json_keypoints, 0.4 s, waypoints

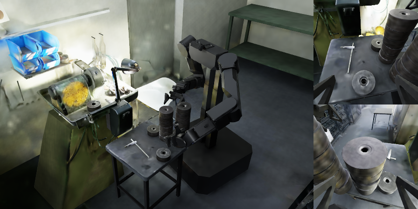R 284 -10 242, 82 39 -41, 42 -91 -1, 100. L 465 237 221, 5 -91 -42, -100 -5 0, 100. Camera 1242 1261 1332, -45 -69 -56, -83 55 0
{"right": {"points": [185.0, -57.1, 291.3, 258.4, 44.0, 242.6, 309.0, -64.4, 240.8]}, "left": {"points": [458.7, 345.3, 271.7, 404.9, 233.5, 220.8, 524.4, 239.8, 221.3]}}

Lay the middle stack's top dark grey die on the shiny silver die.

{"right": {"points": [251.1, -23.6, 278.7, 324.4, 77.6, 230.1, 375.8, -30.8, 229.7]}, "left": {"points": [458.7, 345.2, 271.8, 404.8, 233.3, 221.1, 524.6, 239.7, 221.5]}}
